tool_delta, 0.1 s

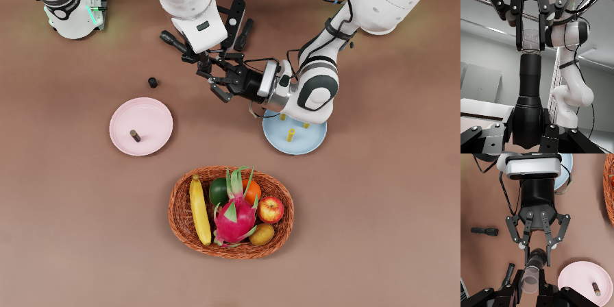R -75 679 487, 5 98 21, -29 21 -93, 23. L -80 776 505, -91 -35 22, 29 -16 94, 38. Camera 1050, -2 94 33, 100 2 0

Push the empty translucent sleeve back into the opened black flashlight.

R491503509500499501478 L500501500500500500462
